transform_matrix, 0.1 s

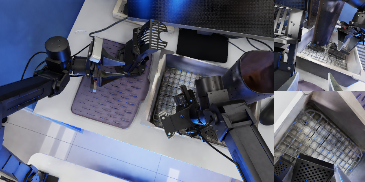R 333 -94 107, 12 30 -95, 73 62 29, 58. L 399 128 155, 25 -96 -10, -94 -27 23, 42. Camera 165 -1 771, 28 9 -96, 29 -96 -1
right matrix: -0.678 0.725 0.122 0.333 0.722 0.624 0.299 -0.094 0.141 0.291 -0.946 0.107; gripper: 0.058
left matrix: 0.245 -0.936 0.252 0.399 -0.038 -0.269 -0.962 0.128 0.969 0.226 -0.101 0.155; gripper: 0.042

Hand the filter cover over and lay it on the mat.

right matrix: -0.566 0.804 0.182 0.337 0.786 0.461 0.412 -0.069 0.247 0.376 -0.893 0.123; gripper: 0.036
left matrix: 0.280 -0.925 0.256 0.388 0.000 -0.267 -0.964 0.123 0.960 0.270 -0.075 0.156; gripper: 0.044
